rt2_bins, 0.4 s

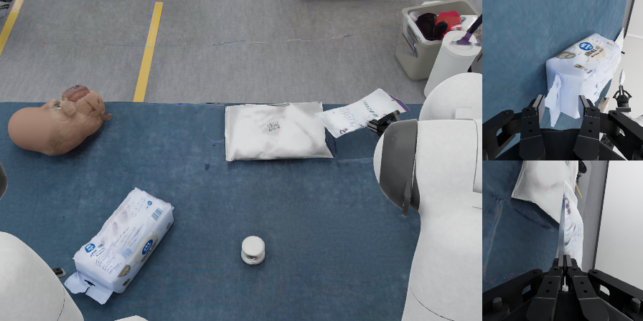R 652 -293 111, 73 50 -46, 41 22 88, 1. L 225 420 82, 49 -70 -52, 53 -24 81, 43. Camera -107 14 1068, 56 2 -83, 4 -100 0

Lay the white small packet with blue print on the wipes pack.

0 110 157 141 131 126 142 255 128 130 162 128 128 128 44
